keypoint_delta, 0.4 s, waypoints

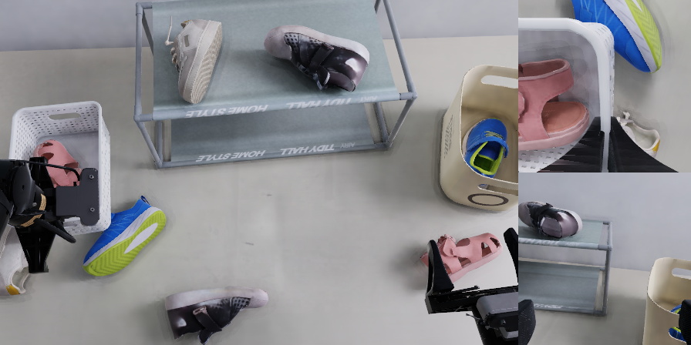R 288 613 178, -11 8 99, 99 -7 12, 100. L -318 684 236, -10 98 16, 12 17 -98, 3. Camera 855, 0 90 43, 100 0 0

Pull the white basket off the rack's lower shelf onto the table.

R500500500 L484548610496499503496500494
